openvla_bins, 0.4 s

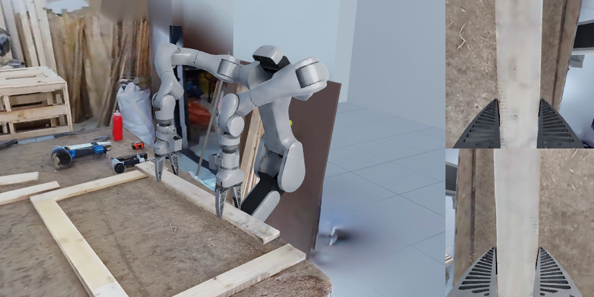R -242 123 1795, 0 94 35, -75 23 -62, 80. L 22 229 1514, 0 94 34, 75 -23 62, 80. Base. Camera 813, 0 -94 -34

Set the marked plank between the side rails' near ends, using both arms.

164 122 153 127 140 131 127 148 127 141 129 140 132 128 128 128 128
